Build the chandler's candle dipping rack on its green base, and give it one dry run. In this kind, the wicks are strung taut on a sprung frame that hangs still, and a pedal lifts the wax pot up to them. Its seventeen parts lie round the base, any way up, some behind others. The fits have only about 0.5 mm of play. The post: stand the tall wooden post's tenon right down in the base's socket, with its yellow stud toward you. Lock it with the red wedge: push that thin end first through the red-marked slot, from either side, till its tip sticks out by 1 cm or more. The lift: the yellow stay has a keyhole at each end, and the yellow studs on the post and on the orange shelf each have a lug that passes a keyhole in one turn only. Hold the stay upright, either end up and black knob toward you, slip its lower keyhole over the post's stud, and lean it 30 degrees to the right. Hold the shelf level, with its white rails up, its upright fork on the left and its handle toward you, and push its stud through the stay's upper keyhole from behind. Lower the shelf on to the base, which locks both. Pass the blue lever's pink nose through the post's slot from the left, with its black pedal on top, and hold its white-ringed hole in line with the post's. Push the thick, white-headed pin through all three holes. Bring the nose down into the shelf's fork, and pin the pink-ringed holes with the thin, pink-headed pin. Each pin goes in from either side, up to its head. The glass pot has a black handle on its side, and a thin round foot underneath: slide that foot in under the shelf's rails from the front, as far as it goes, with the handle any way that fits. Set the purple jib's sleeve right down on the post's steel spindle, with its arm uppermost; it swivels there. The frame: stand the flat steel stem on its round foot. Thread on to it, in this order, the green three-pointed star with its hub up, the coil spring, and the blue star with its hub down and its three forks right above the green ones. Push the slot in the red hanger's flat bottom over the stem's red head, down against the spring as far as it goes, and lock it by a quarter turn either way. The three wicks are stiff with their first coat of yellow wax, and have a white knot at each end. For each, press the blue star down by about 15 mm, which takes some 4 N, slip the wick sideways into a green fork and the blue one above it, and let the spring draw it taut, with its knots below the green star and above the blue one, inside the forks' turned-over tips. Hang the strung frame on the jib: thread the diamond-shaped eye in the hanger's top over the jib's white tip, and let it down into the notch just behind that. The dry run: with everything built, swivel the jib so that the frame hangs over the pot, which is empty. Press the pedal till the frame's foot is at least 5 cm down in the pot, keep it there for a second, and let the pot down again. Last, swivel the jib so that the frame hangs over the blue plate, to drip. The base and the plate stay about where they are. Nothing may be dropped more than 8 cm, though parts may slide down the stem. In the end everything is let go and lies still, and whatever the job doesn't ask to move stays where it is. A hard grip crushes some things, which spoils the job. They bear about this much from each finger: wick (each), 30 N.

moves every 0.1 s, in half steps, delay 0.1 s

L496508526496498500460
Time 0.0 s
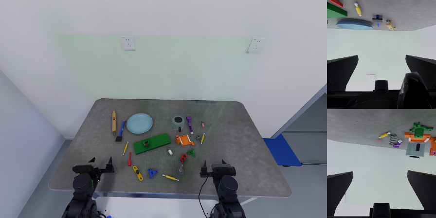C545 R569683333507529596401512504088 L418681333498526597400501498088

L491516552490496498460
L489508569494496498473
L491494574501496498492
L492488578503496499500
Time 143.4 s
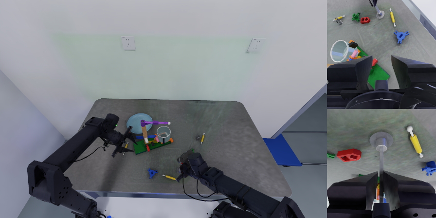C545 R524696330460576551422501437006 L463666341564577497452537420032

R501502498 L507528471535524522500
L507526471537522521500
L508526473537522521500
L509524476537522521500
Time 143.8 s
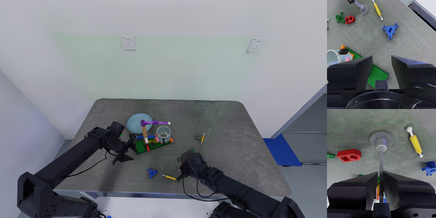C545 R524696330460576551422501437006 L465672334553585502437541434032

L513524477537522521500
L512524479535520520500
L515524482535520520500
L515524484535520520500
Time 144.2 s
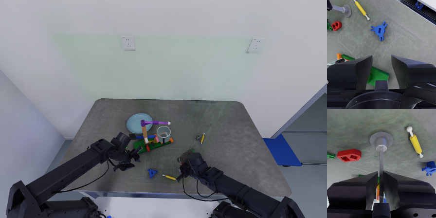C545 R524696330460576550422501437006 L467680325540591512420541455032

L516522485537522521500
L518520486537520521500
L520520486535520520500
L521522489536520518500
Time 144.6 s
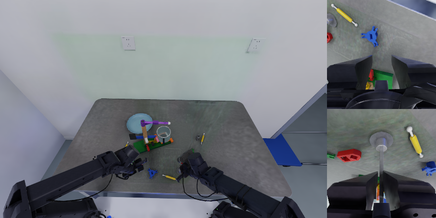C545 R524696330460576550422501437006 L470687319528593525409534476032

L523522490536520518500
L525522490536520518500
L526520493536518518500
L528520494534518517500
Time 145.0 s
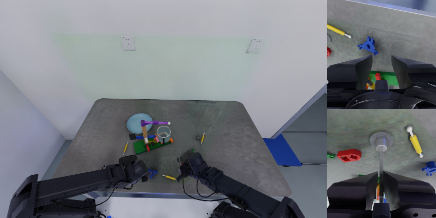C545 R524696330460576550422501437006 L473694314519590539403523496032

L527518495532518517500
L527514497529516513500
L523508500524512511500
L522504504519510507500
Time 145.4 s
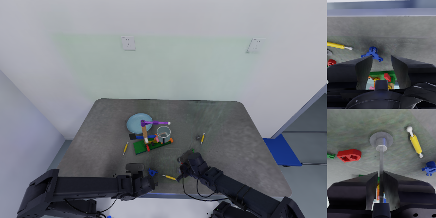C545 R524696330460576550422501437006 L477700312514585551401509511032

L519502505516508504500
L519500507515506501500
L518500505514506503500
L516500504514506503500
